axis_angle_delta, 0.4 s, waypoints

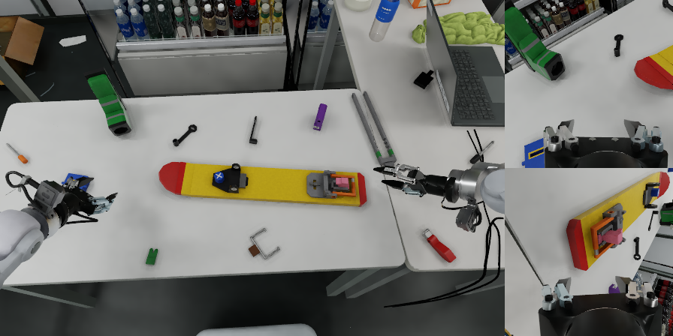R 573 -327 65, 49 66 -57, 17 57 81, 67. L 547 413 94, 65 -19 -74, -49 -84 -22, 74. Camera 168 37 896, 47 -1 -88, -3 -100 0

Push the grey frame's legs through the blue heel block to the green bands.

right position: 0.1 -1.3 -0.1; rotation: 0.40 0.48 -0.78 25.4; gripper: 6.7
left position: -2.4 13.6 -2.7; rotation: -0.58 0.03 0.82 22.2; gripper: 7.5
